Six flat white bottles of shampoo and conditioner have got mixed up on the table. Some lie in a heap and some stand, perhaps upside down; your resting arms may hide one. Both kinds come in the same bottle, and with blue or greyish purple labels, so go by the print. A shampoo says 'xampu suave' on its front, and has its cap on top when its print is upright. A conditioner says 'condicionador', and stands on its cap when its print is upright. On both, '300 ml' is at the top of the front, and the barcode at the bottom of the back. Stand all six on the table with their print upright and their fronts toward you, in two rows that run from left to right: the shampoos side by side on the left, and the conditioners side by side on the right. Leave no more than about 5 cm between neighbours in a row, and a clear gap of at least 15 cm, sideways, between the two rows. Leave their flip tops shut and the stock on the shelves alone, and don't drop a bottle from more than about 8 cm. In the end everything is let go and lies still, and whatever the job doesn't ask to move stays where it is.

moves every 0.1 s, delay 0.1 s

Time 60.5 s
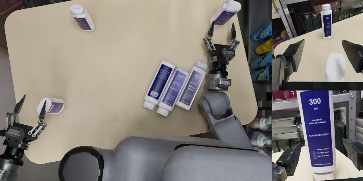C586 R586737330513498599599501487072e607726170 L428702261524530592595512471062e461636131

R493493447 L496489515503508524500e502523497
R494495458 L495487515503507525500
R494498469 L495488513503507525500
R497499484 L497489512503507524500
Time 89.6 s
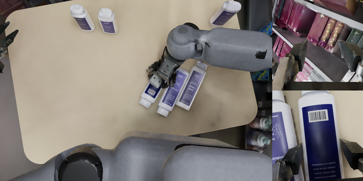C586 R523758275482594471415500553060e623662279 L412696315570507571433541562052e393655184

R499500500500500500460
R499500500500500500460
R500500500500500500460
hold
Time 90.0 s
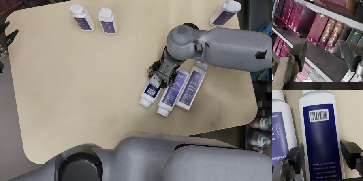C586 R523758275482594471415500553058e623661279 L412696315570507571433541562052e393655184

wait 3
R500491500
R500481500
R494471501504496503490
R489467502507493506490
R481473500512487509490
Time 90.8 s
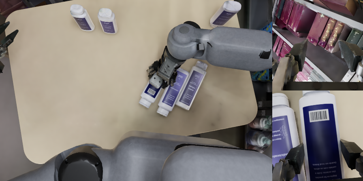C586 R522751275481594473413497550058e623658279 L412696315570507571433541562052e393655184

R476480500515483512490e502485500
R475485496515481513490e502489500
R477488496515482512490
R477490495514482512490
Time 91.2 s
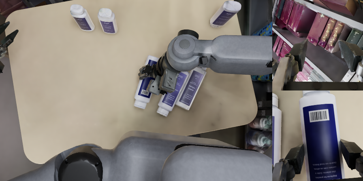C586 R512744276470595488407474525058e624654279 L412696315570507571433541562052e393655184

R476490495514481512490
R476490496514481512490
R476490495513482512490
R477491495513482512490
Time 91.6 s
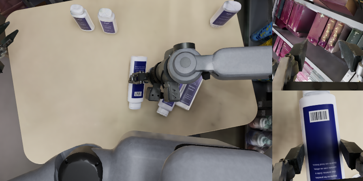C586 R502739275456590498411455492058e625654278 L412696315570507571433541562052e393655184

R477492495512481513490
R478492494511480512490
R479492496511481512490
R480491497511481512490
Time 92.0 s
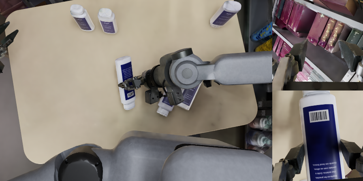C586 R492735273440580499428445458058e626655277 L412696315570507571433541562052e393655184

R482492498511481512490
R483492499511481513490
R485493500510481513490
R487494500509481512490
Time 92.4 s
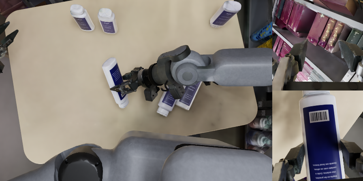C586 R484731272427568492456444430058e627659276 L412696315570507571433541562052e393655184

R488494501510482512490
R489494501510481513490
R489494499509480513490
R490496501509481513490
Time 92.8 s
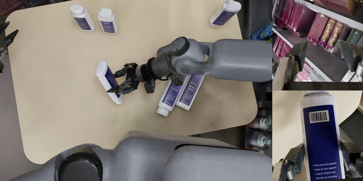C586 R480728271420556479489451413058e627661276 L412696315570507571433541562052e393655184

R491496501509481513490
R492496501509481513490
R492496502510480513490
R493497502509481512490
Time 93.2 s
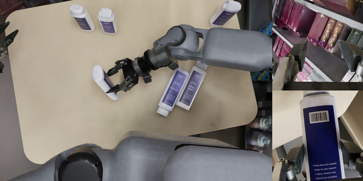C586 R477726270419544461525466409058e621662280 L412696315570507571433541562052e393655184

R493498502509482512490
R494499502508483511490
R494500502508484510490
R494501502507486509490e478516505
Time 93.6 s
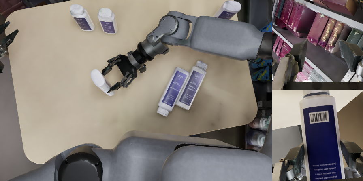C586 R475725270425537445553484417058e611664284 L412696315570507571433541562052e393655184

R495502502506487509490e480519503
R494504502504491508490
R494509502503494505490
R497514500501496503490
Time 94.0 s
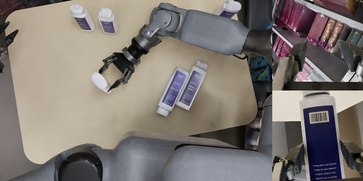C586 R474728270431535436567498426058e604670285 L412696315570507571433541562052e393655184

R498517500
R499516500e498517496
R499511499e500516495
R497502499
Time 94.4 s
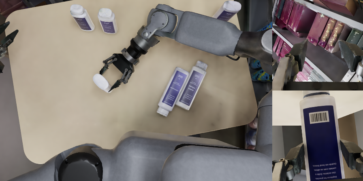C586 R475735270433535435569499428058e601674285 L412696315570507571433541562052e393655184

R498498500
R498497500
R499497500
R499498500
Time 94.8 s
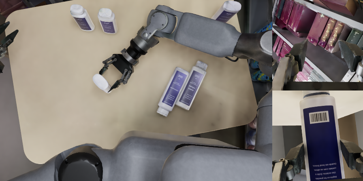C586 R474735270432534435569499428058e601676284 L412696315570507571433541562052e393655184

hold
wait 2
R500500500500500500516
R500500500500500500516
R500500500500500500514
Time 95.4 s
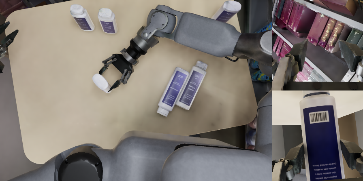C586 R474735270432534435569499428059e601676284 L412696315570507571433541562052e393655184

R501502499501500499505
R501502499
hold
R501502501
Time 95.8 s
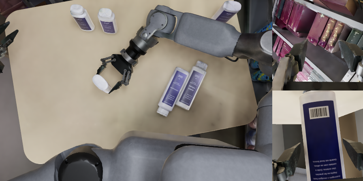C586 R473734270432534435569499428073e601676284 L412696315570507571433541562052e393655184

R508498508 L508505493500500502528
R514494514 L516511486501501504528
R518486526497504502500 L527517475502502506521
R517480533494507504500 L534522469502502508507
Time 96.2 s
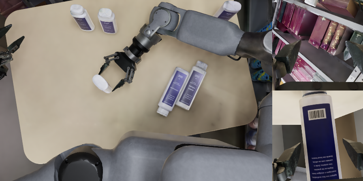C586 R477732273432533434569499428073e603675284 L416699311570510571431537563076e395655180

R509480533489513506500 L541524463501503509500
R500480528485517508500 L545524461502504509500
R497481522483517509500 L546524461502503509500
R496479521482517510500 L546525461502503509500
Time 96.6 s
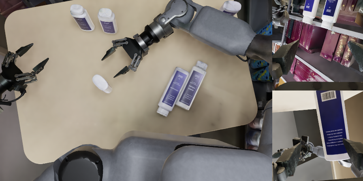C586 R480723285418516444555492417073e610679280 L431710297570518569429524566079e401653169

R495479519482517511500e518530478 L547523461502503509500
R495479518482517511500e516530477 L546523461502503509500
R496478518482517511500 L546522462502503508500
R497478517482516511500 L546522464502503508500e530503470
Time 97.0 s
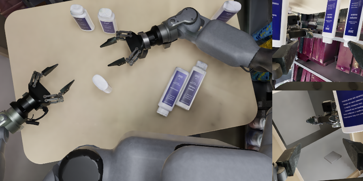C586 R477714294406490466535476410073e617690272 L449721281570527566429511570079e410649157

R499478516482515511500 L541518469501502507500e532508470
R499478516482515511500 L535513476502501505500
R501478516481515512500 L528510483502501504500
R503479515481515512500 L522507487501501503500
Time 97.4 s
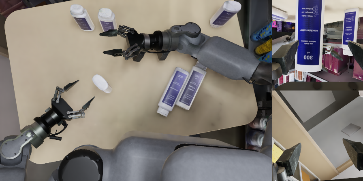C586 R476704303405470494520457412073e621698263 L464729269569533565431502572079e421650148

R505481515481515512500 L512502494e516508489
R506480514481514512500 L504499498e513510491
R509482514481513513500
R512483514481513513500
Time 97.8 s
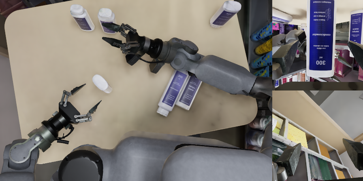C586 R478696311413456524510437423073e622707254 L468730267569534564431500573079e425652144

R515488515481513513500e496527469
R517488514481512514500e492528466
R520491516480511515500 Le507507495
R521491516480511515500 Le508508495
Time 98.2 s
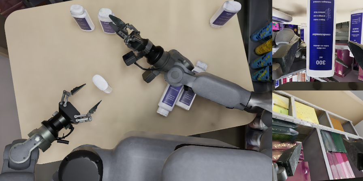C586 R485692319429452552511420441073e621716243 L468731266569534564432500573079e426652144

R525494516481510515500
R527494514481509517500e483526459
R531498515481509517500e481527453
R535499515481509519500
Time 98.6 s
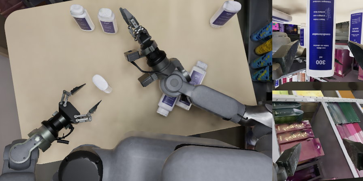C586 R496690326448456573523410463073e617724231 L468730267568534564431500573079e427654143

R539501515481508519500
R539501513482507519500 Le506506497
R543502512483506519500e483514456 Le506506497
R545503511483506520500e480513454
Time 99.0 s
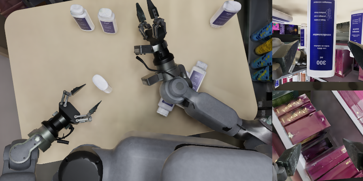C586 R511691332467467588544412484073e612730217 L468730266569534564432500573079e428655142

R552507510483507521500
R552506507484507520500
R554507504484506520500
R556506501485506521500e487502461
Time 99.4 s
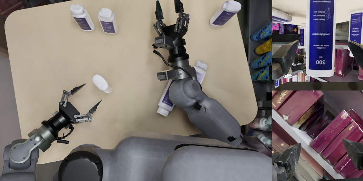C586 R530695336482483597567426500073e606733202 L468730267569534564431500573079e428655142

R560508498485506521500e486500458
R562511495485507522500
R565512490486508521500
R565513486487507521500 Le504504498
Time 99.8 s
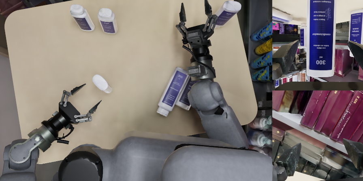C586 R550700336490499600585448508073e603733189 L468730267569534564431500573079e429655142

R566514482488507520500 Le504505498
R567516479489507519500
R566517476491506518500e508482459
R566519475493505516500e514478459
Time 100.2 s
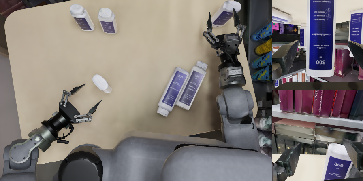C586 R577707328495517598598482508073e600729172 L468730267569534564431500573079e429656142

R558518476495503511500
R551518478495502509500
R539515482496502507500
R532512486498502504500e513482480
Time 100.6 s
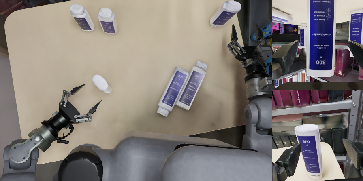C586 R597714319494523597600501506073e603722159 L468730267569534564431500573079e430656142

R516507492e514487488
R508506497
R501502499
hold
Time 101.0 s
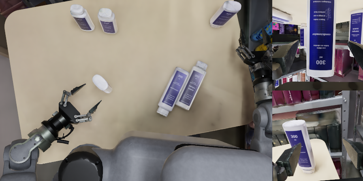C586 R602716317494524597600504505073e606718154 L468730267569534564431500573079e430657142

hold
L506505504500499500500
L512510509499498501500
L513507509
L511503508
L508504507
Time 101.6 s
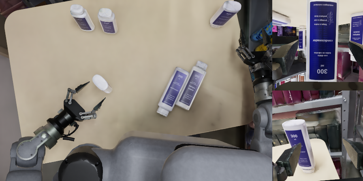C586 R602716316494524597600504505073e606718154 L471733269567536565430500572079e429660142

L508503507
L507503506e489501507
L507503507e487500508
L508503506
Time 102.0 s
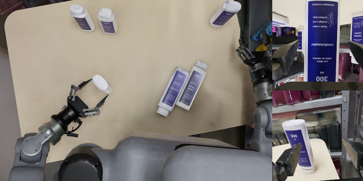C586 R602716316494524597600504505073e606718154 L474735272567535566430500571079e427662144

L508502506
L505500504501500499460
L502500502501500499460
L500501500500500500460e495497503
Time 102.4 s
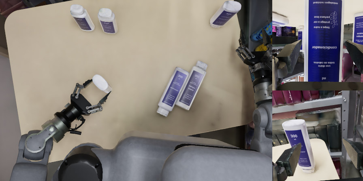C586 R602716316494524597600504505073e606718154 L476735274567535565430500572065e425663145

L500501500500500500460e495496503
L500501500500500500460
L500501500500500500460
hold
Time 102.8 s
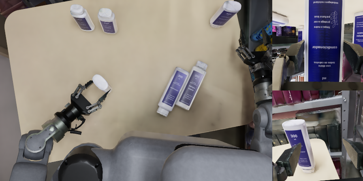C586 R602716316494524597600504505073e606718154 L476735274567534565430500572058e424663146

hold
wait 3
L499492500
L499482500
L509477515498499498490
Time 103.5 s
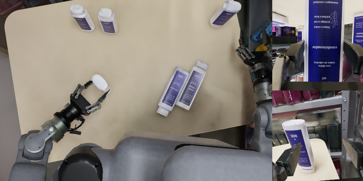C586 R602716316494524597600504505073e606718154 L476735274567535565430500571058e423662147

L519476530496498496490
L531478546496497495490e470524530
L537481554495495495490e464537542
L543483555495494494490
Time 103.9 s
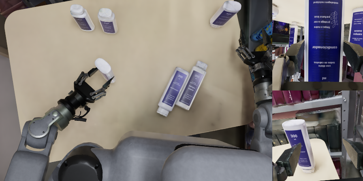C586 R602716316494524597600504505073e606718154 L482730287564539566425510566058e416667154

L544483556496493494490
L540483549497494495490
L537483542498495497490
L535484538498493498490e496546560
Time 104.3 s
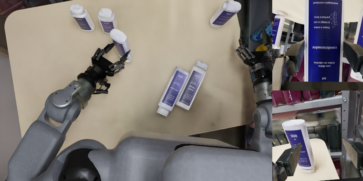C586 R602716316494524597600504505073e606718154 L495728308557543570419521554058e407688177

L536483537499493498490e504546563
L539483535501492500490
L541485535502490501490
L546486533504490501490e546555564
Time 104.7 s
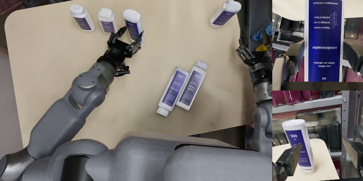C586 R602716316494524597600504505073e606718154 L507726323546547576411520541058e413709200

L546488532505490503490e549543566
L547493529506490505490
L550496527508489506490
L546502523508490506490e552518546
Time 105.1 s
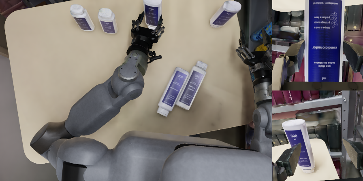C586 R602716316494524597600504505073e606718154 L520724335530544584405512528058e432727220

L542507519508491506490e540507545
L529510515507492505490
L524516509505495503490
L510518505503497502490e503498512
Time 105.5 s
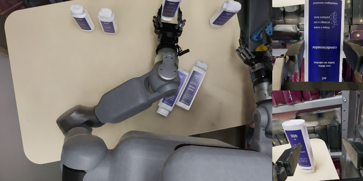C586 R602716316494524597600504505073e606718154 L536729343513536592401501513058e451733235

L504516502e493495511
L500509502
L500505502
L501500502
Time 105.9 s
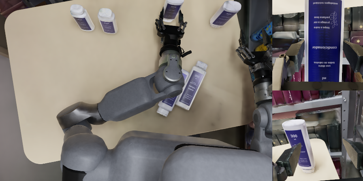C586 R602716316494524597600504505073e606718154 L538736343510535593401499511058e451732237

hold
hold
hold
L501499500500501499516
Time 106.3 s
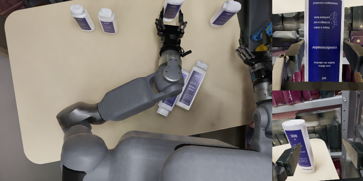C586 R602716316494524597600504505073e606718154 L538736343510534593401500511058e451732237

L501499500500500499516
L501499500500500500514
L500498500500500500506
hold
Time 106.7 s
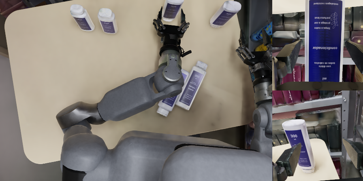C586 R602716316494524597600504505073e606718154 L538736343511535593401500512072e450732237

hold
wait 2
L499497491
L498493482
L498495469498506499500
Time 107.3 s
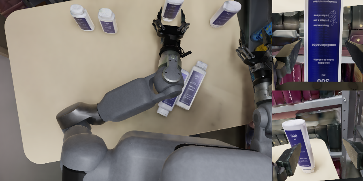C586 R602716316494524597600504505073e606718154 L537734342511534593401500511073e449732236

L498497462497511498500
L498502462494517498500
L502506463490522498500
L497504468487521500500
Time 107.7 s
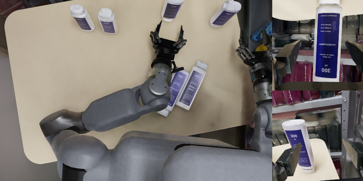C586 R602716316494524597600504505073e606718154 L537736327529541586405504530073e435727232

L497501470485520500500e453463515
L499498473485517501500e463465523
L498495478486514503500
L501495478485512503500
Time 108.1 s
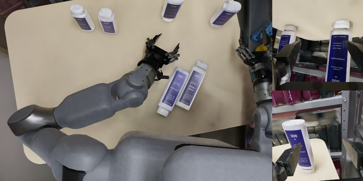C586 R602716316494524597600504505073e606718154 L537739313549561563416513553073e417713237

L499495482486510503500e491480527
L499496485488507504500e489471537
L498498485489506506500
L500499482488507506500
